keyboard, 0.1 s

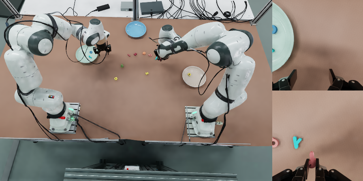R 216 1129 747, 3 100 -1, 84 -3 -55, 17. L -265 1123 791, -2 100 0, 97 2 22, 69. Camera 1198, 1 93 38, 100 -1 0

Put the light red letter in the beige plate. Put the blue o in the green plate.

R> d24 s15 q2 x17 L> d23 f1 s11 q3
